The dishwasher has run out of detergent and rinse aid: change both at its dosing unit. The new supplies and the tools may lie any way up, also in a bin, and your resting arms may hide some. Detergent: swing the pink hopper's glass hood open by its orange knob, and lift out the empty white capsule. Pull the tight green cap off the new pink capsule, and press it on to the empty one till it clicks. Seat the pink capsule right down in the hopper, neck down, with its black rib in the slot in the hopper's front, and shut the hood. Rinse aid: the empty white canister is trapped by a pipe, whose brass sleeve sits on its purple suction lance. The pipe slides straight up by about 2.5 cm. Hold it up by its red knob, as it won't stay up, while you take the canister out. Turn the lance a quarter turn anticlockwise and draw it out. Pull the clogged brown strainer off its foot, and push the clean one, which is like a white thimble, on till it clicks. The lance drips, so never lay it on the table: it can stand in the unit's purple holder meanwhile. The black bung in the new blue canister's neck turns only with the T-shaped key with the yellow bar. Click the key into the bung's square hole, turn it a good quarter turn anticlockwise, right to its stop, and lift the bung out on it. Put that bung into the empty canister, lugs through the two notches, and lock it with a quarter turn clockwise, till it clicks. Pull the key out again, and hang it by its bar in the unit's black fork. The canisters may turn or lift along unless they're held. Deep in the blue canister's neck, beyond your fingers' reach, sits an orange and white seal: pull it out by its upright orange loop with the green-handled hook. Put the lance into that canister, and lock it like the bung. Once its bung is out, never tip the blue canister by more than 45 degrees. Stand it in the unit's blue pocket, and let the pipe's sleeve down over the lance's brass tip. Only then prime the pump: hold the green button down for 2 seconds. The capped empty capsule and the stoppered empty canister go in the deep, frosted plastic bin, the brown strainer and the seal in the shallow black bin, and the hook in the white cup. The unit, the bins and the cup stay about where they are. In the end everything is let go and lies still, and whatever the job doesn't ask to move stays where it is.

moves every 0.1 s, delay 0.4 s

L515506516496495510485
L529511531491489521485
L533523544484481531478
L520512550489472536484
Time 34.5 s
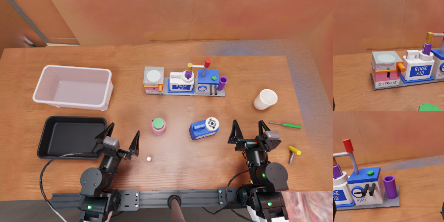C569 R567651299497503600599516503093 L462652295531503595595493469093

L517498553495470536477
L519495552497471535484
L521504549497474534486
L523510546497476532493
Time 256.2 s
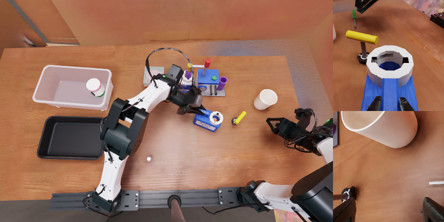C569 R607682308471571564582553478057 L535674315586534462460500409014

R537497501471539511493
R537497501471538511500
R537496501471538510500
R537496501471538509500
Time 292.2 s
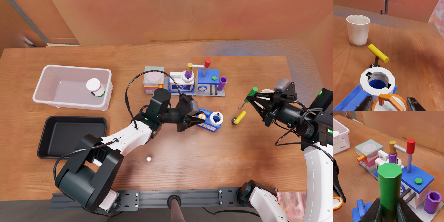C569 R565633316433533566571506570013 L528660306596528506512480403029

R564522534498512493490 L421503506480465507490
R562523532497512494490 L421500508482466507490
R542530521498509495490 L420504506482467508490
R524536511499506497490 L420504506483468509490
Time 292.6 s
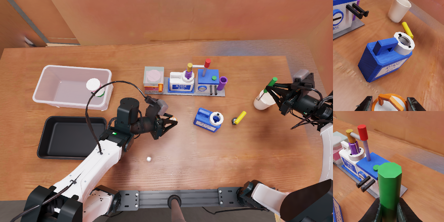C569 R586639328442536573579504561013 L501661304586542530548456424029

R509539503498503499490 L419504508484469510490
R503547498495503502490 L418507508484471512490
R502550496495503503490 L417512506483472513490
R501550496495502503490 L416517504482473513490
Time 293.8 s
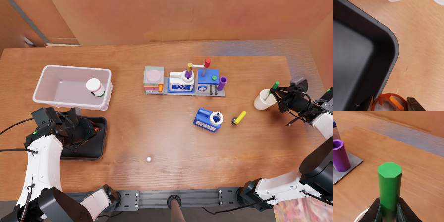C569 R605668339453539579585497552013 L424678300527588539578456544029

R499513495496502502490 L500533494494499502490
R499512495496502502490 L500526495494499501490
R499512495497502502490 L500521496495499501490
R499512495497502502490 L498519496496499501490
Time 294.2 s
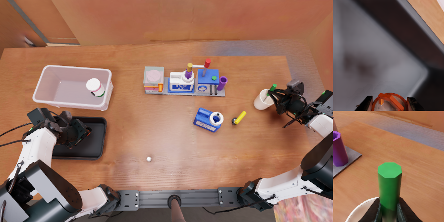C569 R605672339453539579585497552013 L413689300517593532573466559029

R499512495496502502490 L498514495496499501490
R499512495496502502490 L498510496496500501490
R499511495496502502490 L496507500497500502490
R499512495496502502490 L493505504498500503490
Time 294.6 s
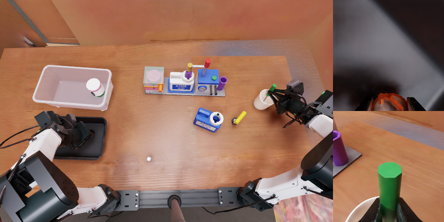C569 R605672339453539579585497552013 L413696299516594531573467560029

R499511495496502502490 L493505504
R499511495496502502490 L493505504
R499511495496502502490 L493505504
R499512495496502502490 L493505504
R499512495496502502490 L495505501
R499510496497502502490 L496505500
R499510496497502502490 L496505500
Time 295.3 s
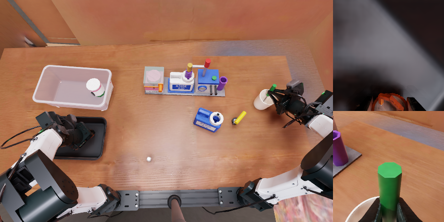C569 R605672339453539579585497552013 L413697300516594531573467560029

R499509496497501502490 L496505500
R500508497 L496505500
R500508497 L496505500
R500508497 L496505500
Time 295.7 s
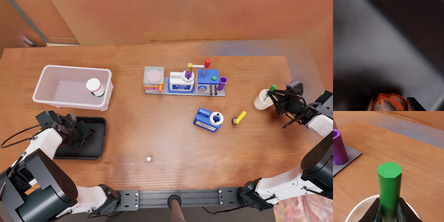C569 R605673338454540579586498552013 L413697300516594531573467560029

R500508497 L496505500
R500508497 L496505500
R500508497 L496505500
R500506497 L496505500
R500505497 L496505500
R500503498 L496505500
R500503499 L496505500
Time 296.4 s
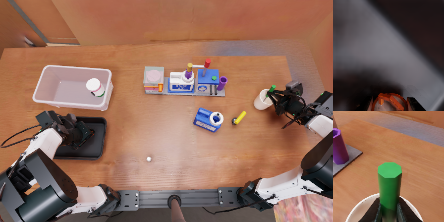C569 R605674338453540579586499551013 L413697300516594531573467560029

R500503499 L496505500
R500503499 L496505500
R500503499 L496505500
R500502499 L496505500
R500502499 L496505500
R500502499 L496505500
R499502499 L496505500
R500502499500501500534 L496505500498500501518
R500501499500501500534 L496505500498500501518
R500500500500501500522 L496505500498500502515
L494508496496500503500
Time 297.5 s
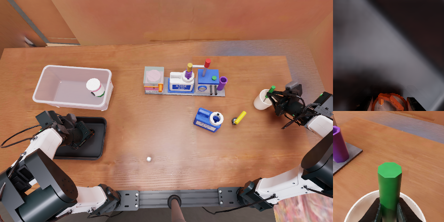C569 R605675338453541579586500551013 L413697300516594531573467560029

L493508495495499503500
R501498501 L493508495496499503500
L493508495496499503500
L493508495495499503500
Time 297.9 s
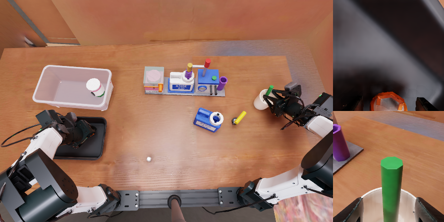C569 R604676337453541578586501551045 L414696302518593533573465559045

L493508495495499503500
L493508495496499503500
R508485490503499498500 L492488489497499502500
R516471480505498497500 L492469482499498501500
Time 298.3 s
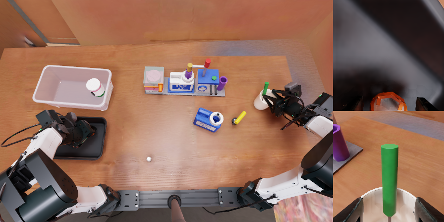C569 R604676337454541578586501551045 L414696302518593533573465559045

R518461472507497495500 L501453490505506502500
R517453473511496492500 L506441509514514506500
R489447480514492494500 L522442525519526504500
R464445484515489497500 L535447532520533501500
R444450498514489499500 L547450539523538500500
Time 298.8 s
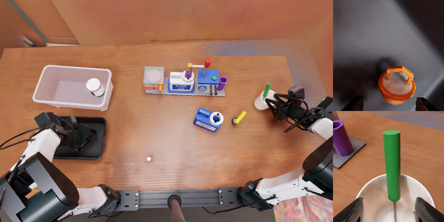C569 R607676331453543577587508548045 L415693296520594528571466562045

R434461508511490502500 L552449541525539499500
R430472519507492507500 L556450541526540498500
R430480523502495512500 L558452542527540498500
R432486526497497514500 L560460543526541497500
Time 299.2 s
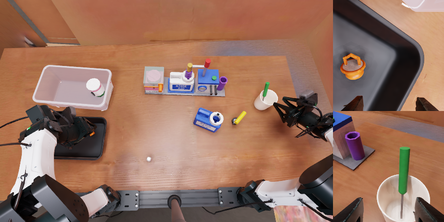C569 R604663324452539579585501552045 L422677302526590536583460539045

R434490527494499514500 L560468544525540496500
R438489529495500511500 L560475545525540496500
R439490531496500510500 L561478545525540496500
R444493532497501509500 L562482545525541496500
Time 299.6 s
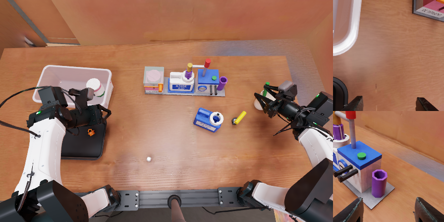C569 R581654332442527577578489562045 L440664315544580542589455493045

R448492533498501507500 L561487545526541496500
R461491534499503505500 L561493545527541495500
R473490535500504503500 L561498543527540495500
R488492526501505501500 L561504541527540495500
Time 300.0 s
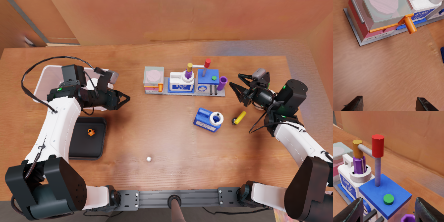C569 R557650340434520572573495568045 L460659329563569536575458448045

R496492517502504500500 L560509540527541495500
R499489510503503500500 L558515540528541494500
R498488509503502500500 L556520540529540494500
R497489508503501500500 L537513526524528494500
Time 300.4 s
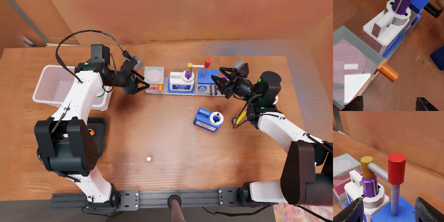C569 R543651348432519570572501570045 L480660345577560520545471415045

R497489507503501500500 L519504513520517494500
R497489507503500500500 L506491503513508495500
R497488507504500499500 L501485503509504495500
R497489507504500499500 L500490501505502496500
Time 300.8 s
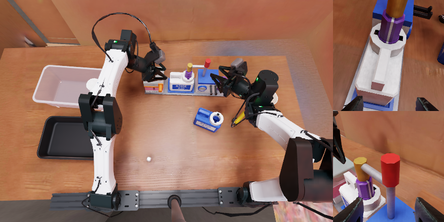C569 R544651350433519572574502568045 L498668358583555498507486401045

R497488507504500499500 L500490501504502497500
R497489507504500499500 L499491500502502497500
R497489507504500499500 L499490501503501497500
R497489507504500499500 L500494502503501497500
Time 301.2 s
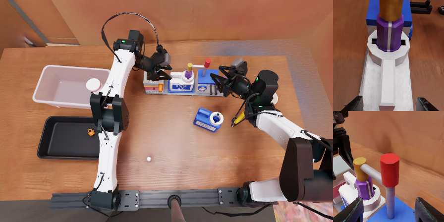C569 R544651350434519572574502567045 L502670359584554495496497400045

R497489507504500499500
R497489507504500499500 L499497499
R497491505 L499497499
R498495503 L499497499
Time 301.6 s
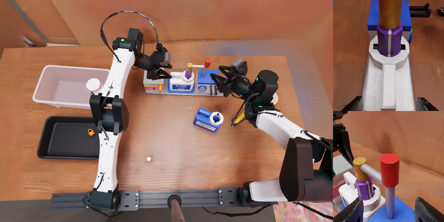C569 R544651350434519572574502567045 L502668359584554496496499400045

R499498502 L499497499
R500498502 L499497499
R500498501 L499497499
L499497499
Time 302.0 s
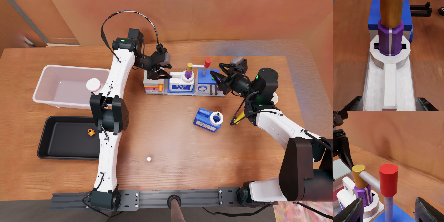C569 R543649351434518573574500567045 L502669360584554496496499400045

L499497499
L499497499
L499497499
L499497499
L499497499
L499497499
L499497499
L498497499
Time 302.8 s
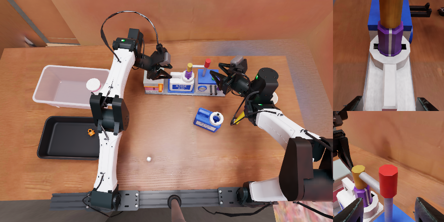C569 R543649352434518573574500567045 L502668360585553496495500400045

L499497499
R494500505 L504499499500500497500
R489501510500500501500 L509500498500500496500
R486503514 L511501496
R487505514 L511493497500499499500
R489505514 L512490496
R490503514 L513491496
R492503512 L508491497
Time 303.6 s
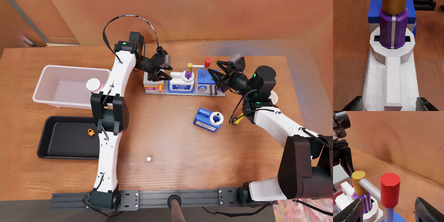C569 R540648354433517572573498568045 L503673360585552496496500400045

R493503511 L504490498
R497503507 L503491499
R499502504 L505493500501500500500
R501502501 L505493499
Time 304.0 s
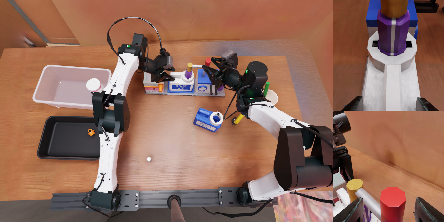C569 R536649358433517572573498568045 L506674360586551496496500400045

L504493499
L503493499
L502493499
L502493499
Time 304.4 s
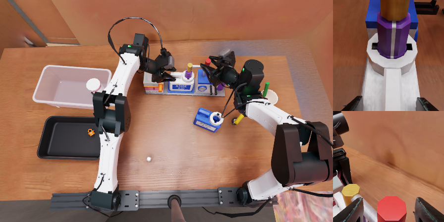C569 R534649360434517573574498568045 L507674360586551496496499400045

R501502500 L502493499
R501502500 L502493499
R501502500 L502493499
R501502500 L502493499
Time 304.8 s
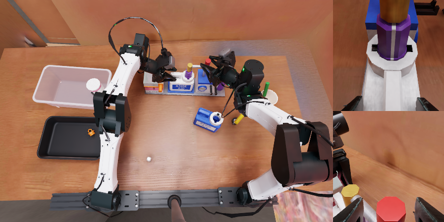C569 R534649360434517573574498568045 L507674360586551496496499400045

R501502500 L502493499
L502493499
L502493499
L501494500
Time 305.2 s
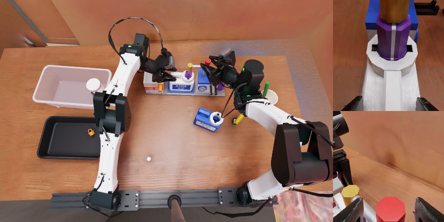C569 R534649360434517573574499567045 L507674360586551496496499400045

L500494500
L500494500
L500494500
L499494500
L499493500
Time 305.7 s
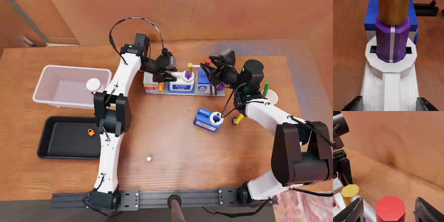C569 R534650360434517573574500567045 L508674359586551496496499400045

L500493501
L500493501
L500493501
L499493501
L500493501
L500493501
L500493501
L500493501
L500493501
R500501500500499500469 L499490501
R500501500500499500469 L499487500
R499500499500499500486 L499488501
R499500499500499500495 L499490502
R499500500500499500495 L500496502
R499500500500499500495 L500501502500500500500
R499490499501499500505 L500502501499500500460
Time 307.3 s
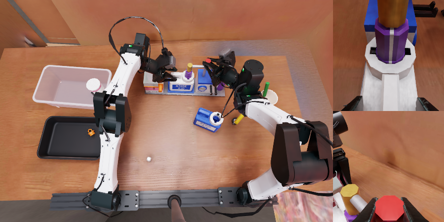C569 R535650360434517573574500567020 L508673359586551496496499400045

R499480498 L500501502500500500460
R498473497 L500503501500500500478
R497467496502498500500 L500503501500500499487
R498455496508498502500 L500504500499500499486
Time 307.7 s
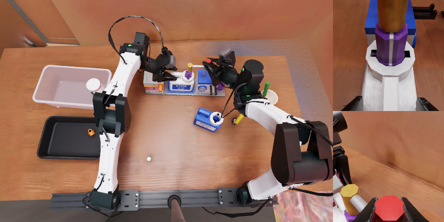C569 R535650360434517573574500567020 L508672359586551496496499400033

R498443496514498503500 L500504500499500500486
R497433495518498504500 L500504500
R496424495522497504500 L500504500
R496416495525497503500 L500504500
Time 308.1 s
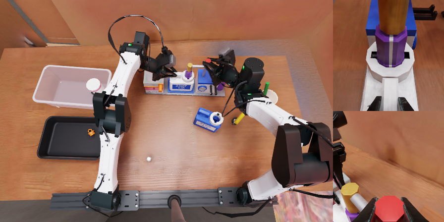C569 R535650360434520572574500568020 L508672360586552496496500400014

R496410494528497503500 L500504500
R497416494526497501500 L500504500
R498422494524498500500 L500504500
R499430496522499499500 L500504500
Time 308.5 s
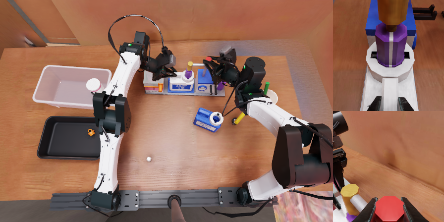C569 R534647361433517573574500568020 L508672360586552496496500400014

R500436499520500499500 L500504500
R500437499520500498500 L500504500
R500436499520500498500 L500504500
R500453499514500498500 L500504500
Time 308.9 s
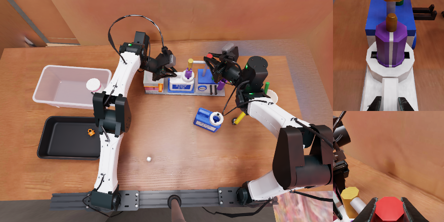C569 R534643361433512573573500568020 L508672360586552496496500400014

R500471499508501497500 L500504500
R501487498502501497500 L500504500
R502503498496501497500 L500503500
R501500498497501497500 L500503500
R501496498 L500503500
R501493498 L500503500
R500491498 L500503500
R500490498 L500503500
